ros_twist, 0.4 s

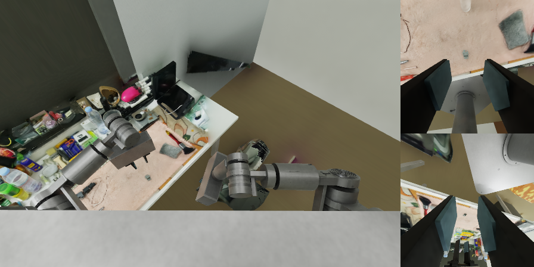R 305 -10 185, 9 29 -95, -95 31 1, 25. L 413 245 160, 3 1 -100, 55 -83 1, 41. Base. Camera 72 1 875, 56 0 -83, 0 -100 1

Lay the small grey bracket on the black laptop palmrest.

right_twist: {linear: {x: 0.000, y: 0.000, z: 0.000}, angular: {x: 0.00, y: 0.00, z: 0.00}}
right_gripper: {position: 0.026}
left_twist: {linear: {x: 0.004, y: 0.003, z: -0.165}, angular: {x: 0.01, y: -0.01, z: 0.02}}
left_gripper: {position: 0.040}
cmd_vel: {linear: {x: 0.000, y: 0.000}, angular: {z: 0.000}}
